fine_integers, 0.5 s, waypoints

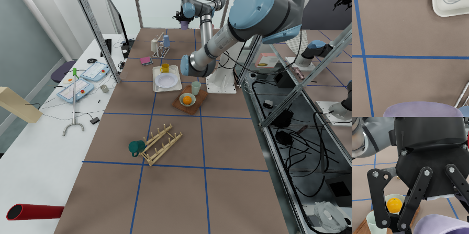R 316 -291 458, 12 84 -52, 99 -14 0, 33. L 353 -253 428, 3 -52 -85, 100 1 3, 71. Camera 377 1048 914, 2 -57 -82, -100 -3 -1
31610,-29134,45826,-17305,-15029,-9677,3252,35278,-25285,42806,19006,18958,-5070,7082

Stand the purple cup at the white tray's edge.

31660,-28481,45554,-17293,-15045,-9690,3304,35278,-25282,42801,19007,18973,-5047,3007
